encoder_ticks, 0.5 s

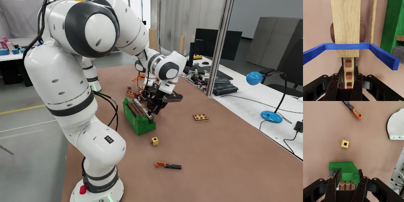R joints 32 -10 -3 -140 15 114 96, 310 -292 201, -36 10 -93, -91 -26 32, 50. L joints -38 34 -12 -103 11 128 24, 413 71 59, -7 11 -99, -98 -18 5, 32. Camera 53 -936 716, 30 79 -53, 93 -36 0
2407,1934,2010,456,2221,3344,3144,50,1612,2434,1908,877,2178,3502,2318,32

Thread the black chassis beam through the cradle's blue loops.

2407,1934,2010,456,2221,3344,3144,50,1617,2427,1908,864,2180,3508,2319,0
